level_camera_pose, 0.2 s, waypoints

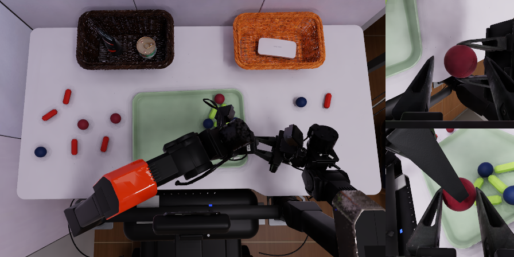R 173 737 67, -94 19 29, 34 39 85, 35. L 160 733 68, 64 75 15, 76 -65 3, 54. Camera 874, 0 99 15, 100 0 0
R543684267406519529534539585035 L540683267564575515576435503054

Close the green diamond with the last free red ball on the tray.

R543684267406519529534539585000 L541685267565575514575434503054
